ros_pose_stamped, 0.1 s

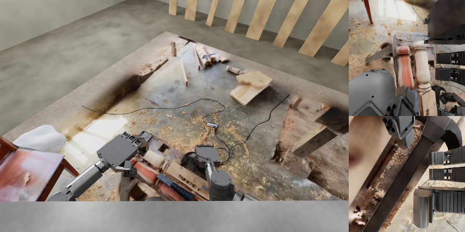R 385 -120 28, -22 23 -95, -80 51 31, 42, tips -60 -65 138, -68 -112 134, -45 -133 134, -6 -90 64. L 334 157 207, -14 -13 -98, 98 -18 -12, 56, tips -57 79 131, -67 141 126, -45 168 130, -11 105 32. Base. Camera 61 2 861, 61 0 -79, 0 -100 0
right_pose: {position: {x: 0.3847, y: -0.1203, z: 0.0278}, orientation: {x: 0.468, y: -0.869, z: -0.155, w: 0.044}}
right_gripper: {position: 0.0416}
right_thumb: {thumb_x: -0.0601, thumb_y: -0.0653, thumb_z: 0.1377}
right_index: {index_x: -0.0677, index_y: -0.1125, index_z: 0.1342}
right_middle: {middle_x: -0.0449, middle_y: -0.1325, middle_z: 0.1341}
right_ring: {ring_x: -0.0056, ring_y: -0.0898, ring_z: 0.0636}
left_pose: {position: {x: 0.3343, y: 0.1574, z: 0.2067}, orientation: {x: 0.761, y: 0.642, z: -0.096, w: 0.002}}
left_gripper: {position: 0.0559}
left_thumb: {thumb_x: -0.0574, thumb_y: 0.0787, thumb_z: 0.1313}
left_index: {index_x: -0.0668, index_y: 0.1405, index_z: 0.1263}
left_middle: {middle_x: -0.0452, middle_y: 0.1677, middle_z: 0.1296}
left_ring: {ring_x: -0.0112, ring_y: 0.1047, ring_z: 0.0319}
base: {forward: 0.0000, left: 0.0000, turn_left: 0.000}

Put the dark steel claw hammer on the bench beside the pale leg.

right_pose: {position: {x: 0.3860, y: -0.1215, z: 0.0329}, orientation: {x: 0.469, y: -0.868, z: -0.154, w: 0.045}}
right_gripper: {position: 0.0461}
right_thumb: {thumb_x: -0.0601, thumb_y: -0.0654, thumb_z: 0.1376}
right_index: {index_x: -0.0682, index_y: -0.1133, index_z: 0.1347}
right_middle: {middle_x: -0.0448, middle_y: -0.1323, middle_z: 0.1340}
right_ring: {ring_x: -0.0056, ring_y: -0.0898, ring_z: 0.0638}
left_gripper: {position: 0.0594}
left_thumb: {thumb_x: -0.0573, thumb_y: 0.0792, thumb_z: 0.1309}
left_index: {index_x: -0.0667, index_y: 0.1404, index_z: 0.1263}
left_middle: {middle_x: -0.0451, middle_y: 0.1675, middle_z: 0.1296}
left_ring: {ring_x: -0.0110, ring_y: 0.1047, ring_z: 0.0323}
base: {forward: 0.0000, left: 0.0000, turn_left: -0.001}
